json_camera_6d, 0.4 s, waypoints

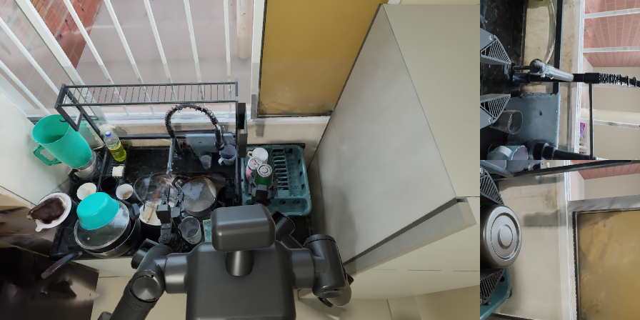R 109 52 1276, 17 -73 66, 99 15 -8, 73. L -283 124 1229, -7 -72 69, 100 -7 3, 37. Camera 1368, 0 -48 -88
{"right": {"position": [0.109, 0.052, 1.276], "rotation": [0.041, -0.666, -0.745, 0.985, 0.150, -0.081], "gripper": 0.073}, "left": {"position": [-0.283, 0.124, 1.229], "rotation": [-0.024, -0.690, -0.723, 0.997, -0.070, 0.034], "gripper": 0.037}}

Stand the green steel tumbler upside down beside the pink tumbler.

{"right": {"position": [0.108, 0.067, 1.319], "rotation": [0.031, -0.652, -0.757, 0.985, 0.147, -0.086], "gripper": 0.032}, "left": {"position": [-0.283, 0.124, 1.229], "rotation": [-0.024, -0.690, -0.723, 0.997, -0.070, 0.034], "gripper": 0.036}}
